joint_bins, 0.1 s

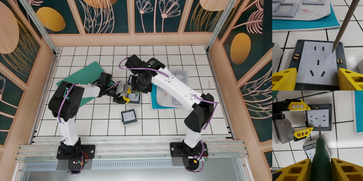R joints 47 103 104 -78 0 53, 267 -38 204, 16 17 -97, -13 -97 -19, 24. L joints -23 113 56 2 58 50, 312 19 49, -5 -90 -44, -100 6 1, 51. Camera -142 -20 933, 49 -1 -87, -2 -100 0

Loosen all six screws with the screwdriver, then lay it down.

129 128 127 129 128 128 0 128 128 128 128 128 128 124
